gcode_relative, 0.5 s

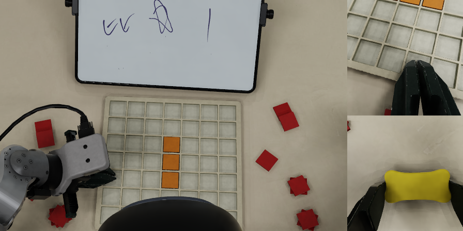R 268 -342 17, 35 46 -82, 79 -61 0, 68. L 259 79 14, 13 -70 -70, -98 -18 0, 3. Camera -4 7 864, 39 -3 -92, -4 -100 2

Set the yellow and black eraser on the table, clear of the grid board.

T1 G91 G1 X0.0 Y-0.7 Z-0.3 A0.1 B-0.2 C0.5 S81.8
T2 G91 G1 X0.0 Y-0.6 Z-0.8 A0.0 B0.0 C0.0 S2.3
